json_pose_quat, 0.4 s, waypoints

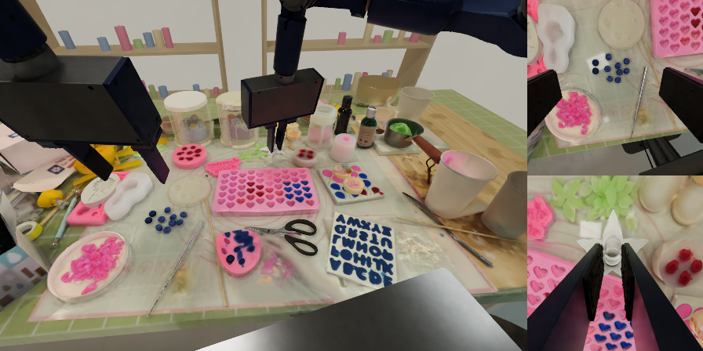R 554 -167 67, 20 1 -98, 12 -99 1, 14. L 426 107 154, 24 -9 -97, -35 -94 0, 86. Base. Head -16 42. Camera 112 -15 385, 72 -20 -67, -28 -96 -1
{"right": {"position": [0.554, -0.167, 0.067], "rotation": [0.001, -0.993, -0.062, -0.102], "gripper": 0.014}, "left": {"position": [0.426, 0.107, 0.154], "rotation": [0.023, 0.976, -0.176, 0.129], "gripper": 0.086}, "base": [0.000, 0.000, 0.000], "head": [-0.278, 0.732]}

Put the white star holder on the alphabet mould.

{"right": {"position": [0.500, -0.179, 0.076], "rotation": [0.013, -0.987, -0.121, -0.104], "gripper": 0.000}, "left": {"position": [0.427, 0.108, 0.155], "rotation": [0.022, 0.976, -0.175, 0.129]}, "head": [-0.275, 0.729]}
